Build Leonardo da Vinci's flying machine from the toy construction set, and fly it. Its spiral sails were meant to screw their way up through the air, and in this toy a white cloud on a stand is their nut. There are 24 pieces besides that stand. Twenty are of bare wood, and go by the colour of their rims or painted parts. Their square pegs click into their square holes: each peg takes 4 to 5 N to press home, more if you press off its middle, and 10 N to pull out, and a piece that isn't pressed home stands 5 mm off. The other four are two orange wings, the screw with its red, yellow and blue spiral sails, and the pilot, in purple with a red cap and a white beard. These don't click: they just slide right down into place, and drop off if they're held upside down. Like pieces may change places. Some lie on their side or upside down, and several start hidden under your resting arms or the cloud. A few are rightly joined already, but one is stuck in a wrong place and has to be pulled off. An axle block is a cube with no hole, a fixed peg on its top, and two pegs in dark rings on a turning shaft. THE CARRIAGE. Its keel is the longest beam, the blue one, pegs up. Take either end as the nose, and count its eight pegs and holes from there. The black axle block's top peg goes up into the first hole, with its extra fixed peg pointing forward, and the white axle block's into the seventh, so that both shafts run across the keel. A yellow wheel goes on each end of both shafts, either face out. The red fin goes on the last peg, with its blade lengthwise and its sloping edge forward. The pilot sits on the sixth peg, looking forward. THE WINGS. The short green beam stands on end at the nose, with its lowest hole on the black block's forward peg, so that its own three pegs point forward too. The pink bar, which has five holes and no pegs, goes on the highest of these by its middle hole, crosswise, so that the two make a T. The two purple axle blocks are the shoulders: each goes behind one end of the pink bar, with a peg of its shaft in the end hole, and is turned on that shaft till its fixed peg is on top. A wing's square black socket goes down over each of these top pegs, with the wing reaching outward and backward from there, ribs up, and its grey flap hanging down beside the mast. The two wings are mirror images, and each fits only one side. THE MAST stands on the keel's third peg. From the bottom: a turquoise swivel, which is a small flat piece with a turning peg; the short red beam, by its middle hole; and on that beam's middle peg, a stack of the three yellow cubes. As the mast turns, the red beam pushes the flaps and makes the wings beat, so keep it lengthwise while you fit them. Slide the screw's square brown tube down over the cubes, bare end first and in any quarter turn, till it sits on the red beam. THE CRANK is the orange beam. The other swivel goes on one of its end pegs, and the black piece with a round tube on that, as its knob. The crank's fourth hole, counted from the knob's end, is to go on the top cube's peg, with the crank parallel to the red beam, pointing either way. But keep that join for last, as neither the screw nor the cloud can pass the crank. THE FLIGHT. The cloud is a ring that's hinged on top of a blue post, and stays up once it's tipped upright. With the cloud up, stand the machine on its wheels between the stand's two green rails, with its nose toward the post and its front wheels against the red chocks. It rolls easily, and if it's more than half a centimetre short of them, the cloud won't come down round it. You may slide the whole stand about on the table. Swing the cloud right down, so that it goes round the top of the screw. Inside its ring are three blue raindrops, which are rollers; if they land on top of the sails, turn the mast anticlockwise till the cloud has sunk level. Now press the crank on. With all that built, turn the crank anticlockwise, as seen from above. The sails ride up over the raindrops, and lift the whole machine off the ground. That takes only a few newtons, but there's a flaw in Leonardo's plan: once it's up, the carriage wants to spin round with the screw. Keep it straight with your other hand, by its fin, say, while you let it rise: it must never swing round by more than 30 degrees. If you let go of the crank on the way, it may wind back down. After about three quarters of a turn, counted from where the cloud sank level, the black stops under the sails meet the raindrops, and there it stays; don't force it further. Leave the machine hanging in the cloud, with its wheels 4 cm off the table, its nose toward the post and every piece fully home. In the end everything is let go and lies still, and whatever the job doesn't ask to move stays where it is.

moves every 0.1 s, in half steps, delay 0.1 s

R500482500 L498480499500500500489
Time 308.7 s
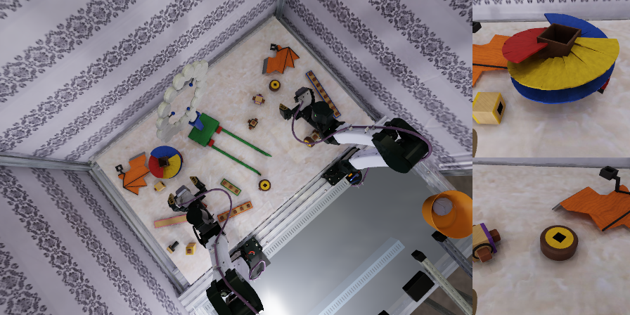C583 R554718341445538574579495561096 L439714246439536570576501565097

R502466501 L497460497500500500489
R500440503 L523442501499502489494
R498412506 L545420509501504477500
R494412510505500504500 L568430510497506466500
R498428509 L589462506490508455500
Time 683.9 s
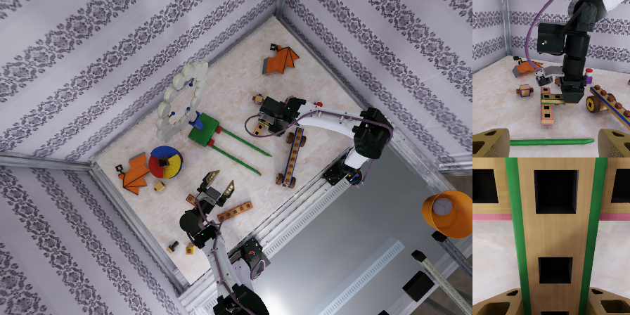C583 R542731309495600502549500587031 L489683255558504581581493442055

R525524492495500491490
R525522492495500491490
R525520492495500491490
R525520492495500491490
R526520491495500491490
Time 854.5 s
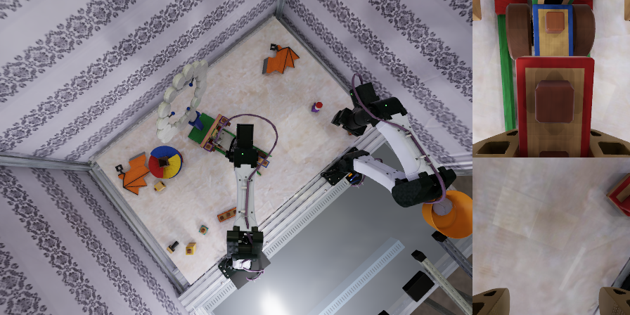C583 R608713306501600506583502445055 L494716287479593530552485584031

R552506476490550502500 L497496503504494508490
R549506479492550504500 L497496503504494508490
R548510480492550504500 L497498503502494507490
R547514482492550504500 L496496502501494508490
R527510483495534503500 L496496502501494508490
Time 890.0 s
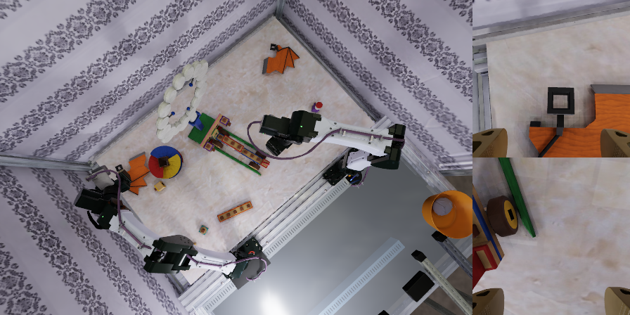C583 R540702289495600500573503569062 L370717257467571563589500546058

R598486554498542493500
R590488545498538493500
R586490546498538496500
R587494549498540496500
R577494541498536496500
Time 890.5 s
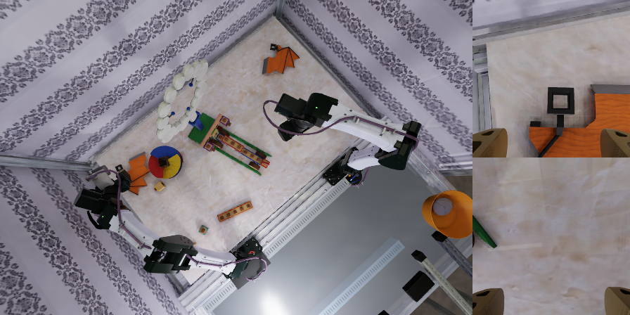C583 R554703301498600500588502548062 L370717257467571563589500546058

R572496545500538497500
R574500546500540500500
R569500539500538500500
R571502544503540500500
R568504544502540501500
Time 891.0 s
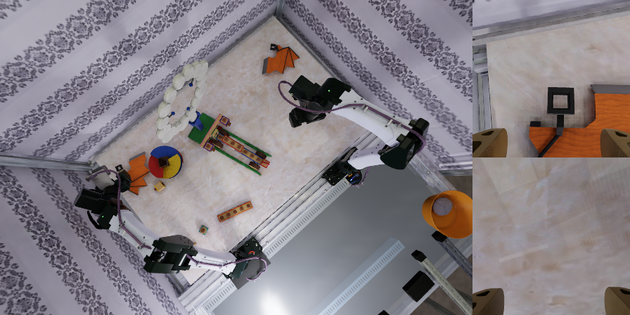C583 R564706312499600499596501527062 L370717257467571563589500546058

R561504536502536501500
R567508541503538500500
R565514541503538500500
R561514536501536498500
R563524540500538500500
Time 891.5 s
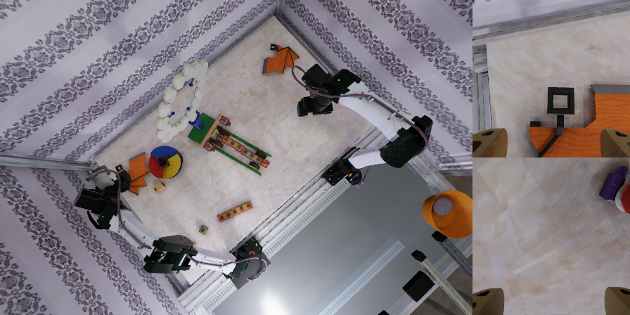C583 R573710321498600499600502508062 L370717257467571563589500546058

R562534541498538499500
R563542540497538497500
R546532526497528497500
R537530515497522497500
R532528511497518497500
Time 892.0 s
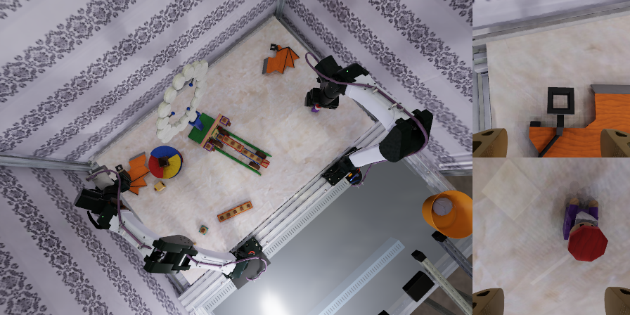C583 R582716330498600501599503490062 L370717257467571563589500546058

R537532512495520496500
R536530510495520496500
R533524504495518496500
R528520500497516497500
R527518496495514496500
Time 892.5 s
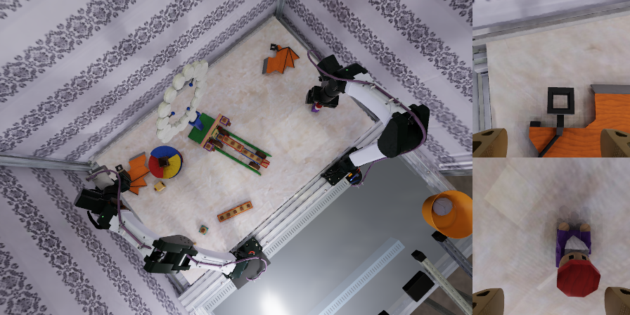C583 R584721334497600502598503483062 L370717257467571563589500546058

R526518493494512498500
R526518493494512498500
R526520493494512498500
R525516492494512495500
R522510490494510495500
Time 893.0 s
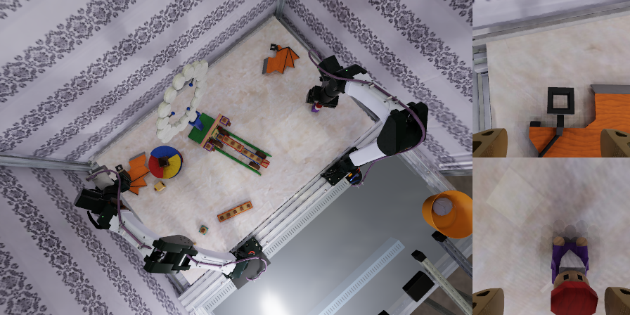C583 R586725335497600502598503480062 L370717257467571563589500546058

R520506488494510495500
R522502487495508496500
R523502485494508495500
R523502485494508495500
R523502485493508496500
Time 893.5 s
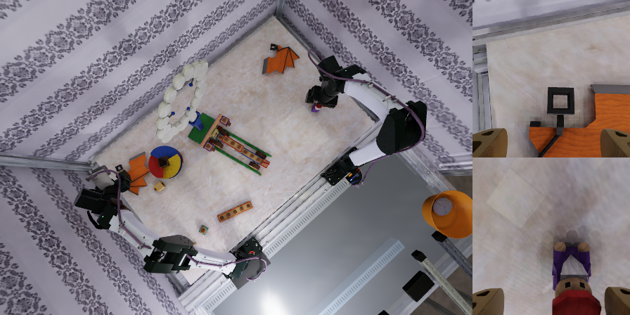C583 R585725335497600502598504480062 L370717257467571563589500546058

R523502485493508496500
R523502485493508496500
R523502485494508495500
R521502484494508495500
R518502484494508495500
R517500486494506495500
R517500486495506496500
R517500486495506496500
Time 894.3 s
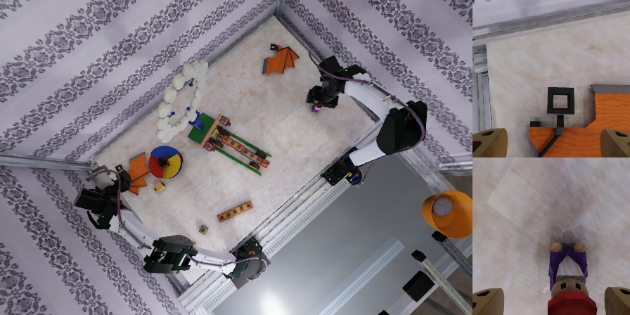C583 R586726335497600502598504478062 L370717257467571563589500546058

R517500486495506496500
R516498487495506496500
R516498487495506496500
R517498489495506496500
R516498487495506496500
R516498487495506496500
R516498487495506496500
R516498487495506496500
R516498487495506496500
R515498489495504496500
R512496489495504496500
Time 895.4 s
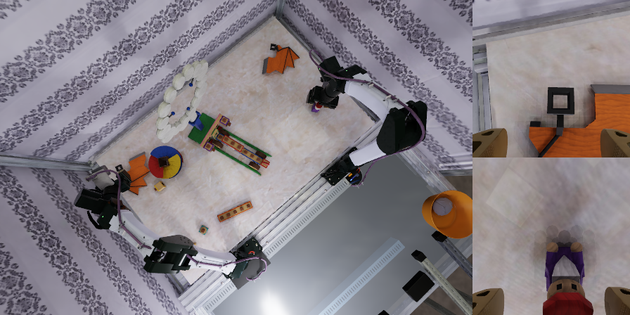C583 R587726335497600501597503477062 L370717257467571563589500546058

R509496489
R508496491
R506496492
R506496492
R509496486494500498500
R510496482493500496500
R510496482493500496500
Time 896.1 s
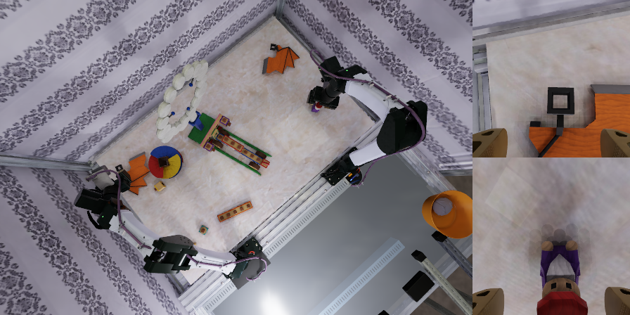C583 R588726334498600500597502476062 L370717257467571563589500546058

R507496485495498496500
R504512493500496497500
R501526496503494497500
R497532500505492497500
R494530510507494498500
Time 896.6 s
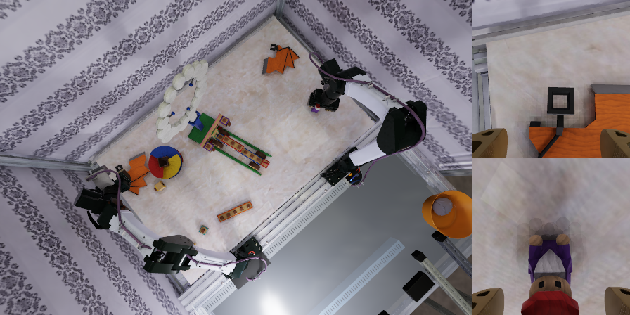C583 R589729331499600497597500476062 L370717257467571563589500546058

R494528516507494498500
R496528515507496498500
R497526510505496497500
R498518509505496497500
R497516510505496497500
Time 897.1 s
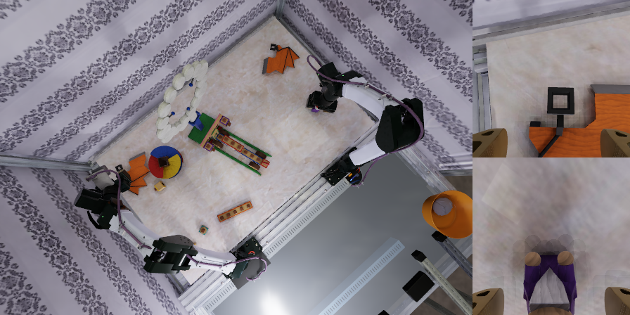C583 R588733332498600498597501476062 L370717257467571563589500546058

R498518509505496497500
R498522506503496497500
R499518504503496497500
R498512506503496497500
R498506506504496498500
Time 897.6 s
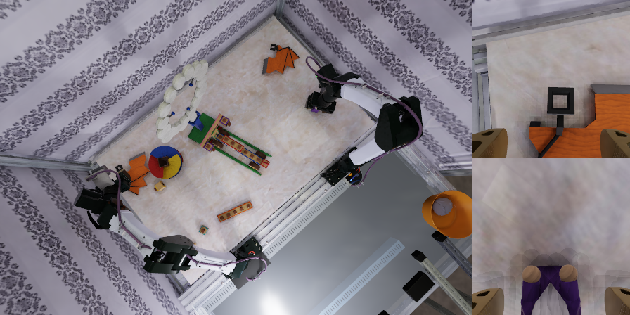C583 R588736332498600499597501476062 L370717257467571563589500546058

R498504506503496497500
R498504506503496497500
R499504504503496497500
R498504506503496497500
R498504506503496497500
R498504506503496497500
R498504506503496497500
R498504506503496497500
R499504504503496497500
R499502504503496497500
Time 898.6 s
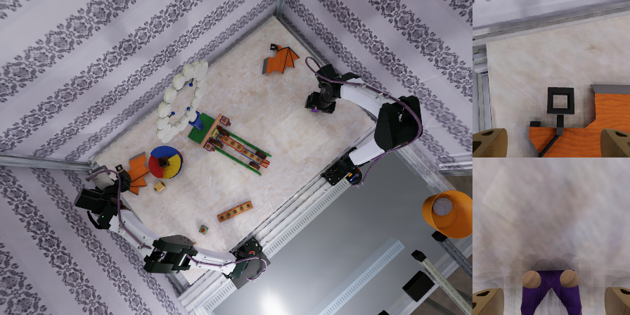C583 R588737333499600499597501476062 L370717257467571563589500546058

hold
hold
hold
hold
hold
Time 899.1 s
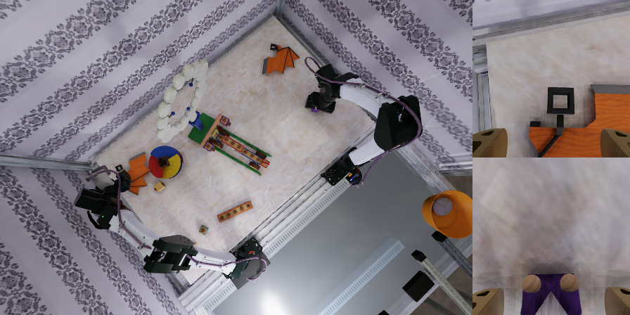C583 R589737333499600500597500476062 L370717257467571563589500546058

hold
R499498502500498500460
R499498502502498501460
R499498502502498501460
R499498502500498500471
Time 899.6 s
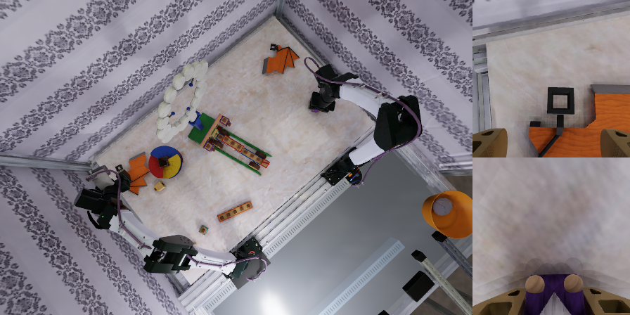C583 R588737333500600500597500477029 L370717257467571563589500546058

R500498500500498500472
R500498500500498500472
R498478499
R498458499
R473434480500484500490
R447414461502470501490
R433412443502460501490
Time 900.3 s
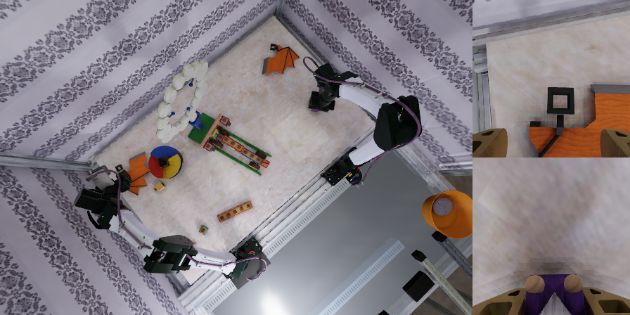C583 R584733332501600499599499483029 L370717257467571563589500546058

R436418439502458501490
R454434449499468502490
R457444448498468499490
R453444447500466500490
R455446451502468501490
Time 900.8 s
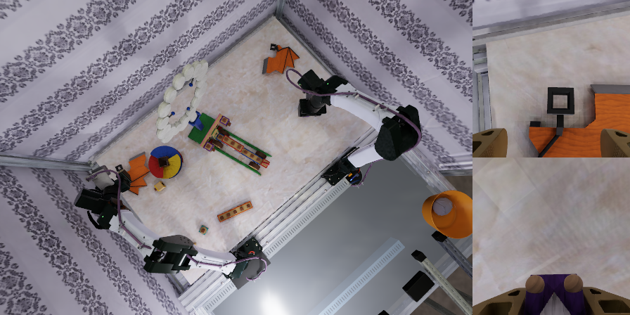C583 R572725323501600499600499507029 L370717257467571563589500546058

R452444452500468503490
R452444452500468503490
R454448456500470503490
R452452452500468503490
R452458449500468500490
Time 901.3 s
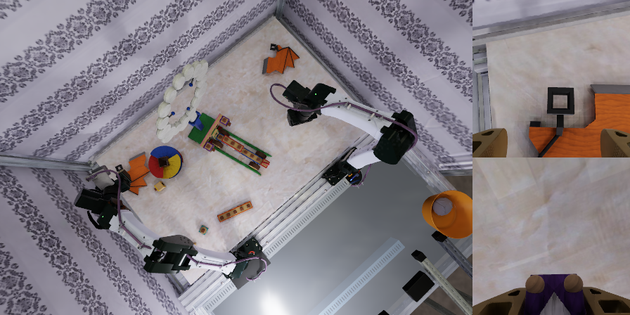C583 R560719314500600500595500530029 L370717257467571563589500546058

R453462450498468499490
R450466448497468497490
R452474449497468495490
R452476449497470495490
R448476446498468496490
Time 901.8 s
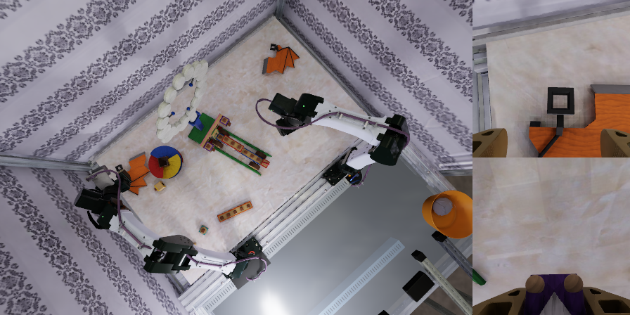C583 R547714304498600501586501551029 L370717257467571563589500546058

R448476446498470496490
R444476445498468496490
R466480463498478496490
R466484463498480496490
R464484459498478496490
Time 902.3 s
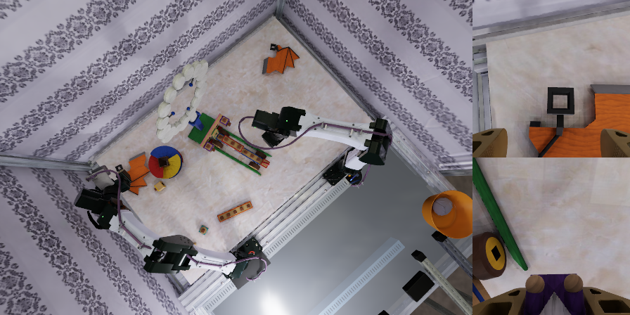C583 R534712294498600501574501568029 L370717257467571563589500546058

R447484448498474496490
R461486457498478496490
R464490459498480496490
R465494460498482493490
R457494458498480496490
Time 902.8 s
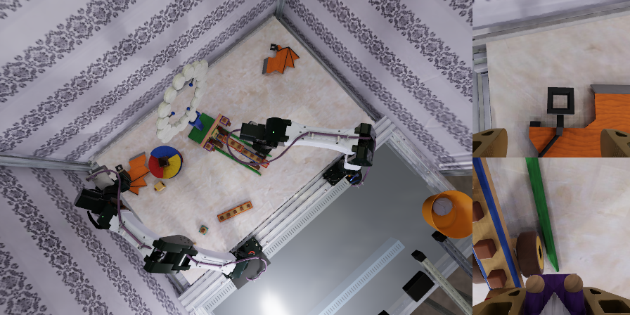C583 R523712284498600501562501578029 L370717257467571563589500546058

R470496464498484496490
R482498472500486494490
R487498478500490494490
R484500482498490496490
R489500483498492496490
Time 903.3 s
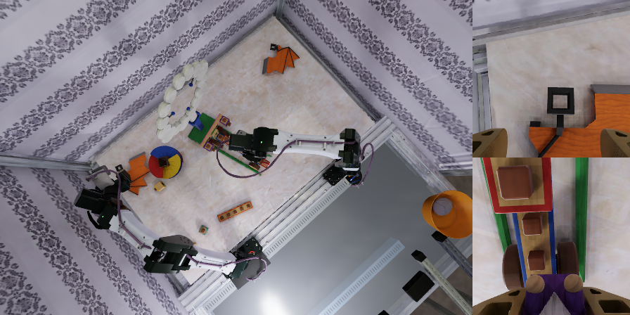C583 R515714278498600501554501584029 L370717257467571563589500546058

R495502488498494496490
R498502490498496496490
R499506492
R498504493
R498504496
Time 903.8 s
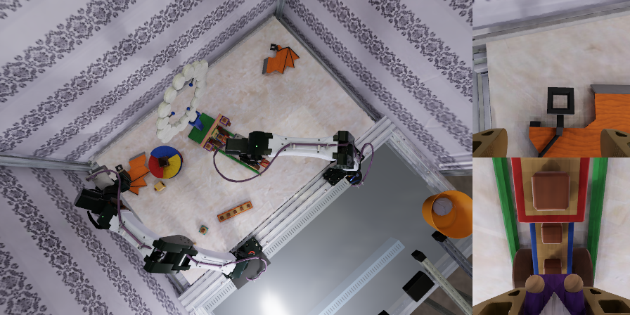C583 R514716276500600500553500585029 L370717257467571563589500546058

R498506499
R498506499
R498504499
R501506498
R501504498
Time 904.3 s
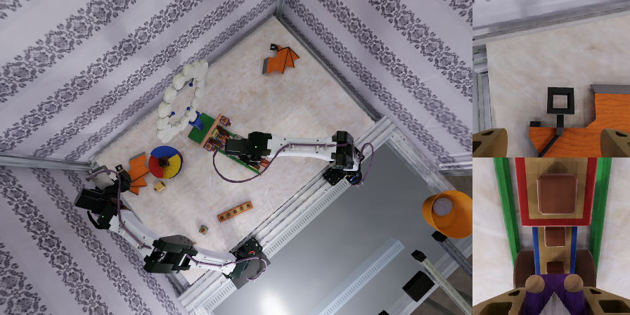C583 R513716276499600500552500585029 L370717257467571563589500546058

R501504498
R501504498
R501504498
R501504498
R501504498
R501504498
R501504498
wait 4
R505504504
R508508506
R508510506
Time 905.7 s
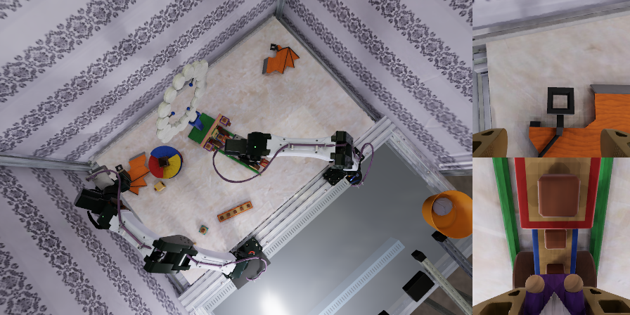C583 R514717276500600500552500586029 L370717257467571563589500546058

R504506508
R496500507
R496500507
R498502506
R499504507
R499506507
R499508507
R499510507
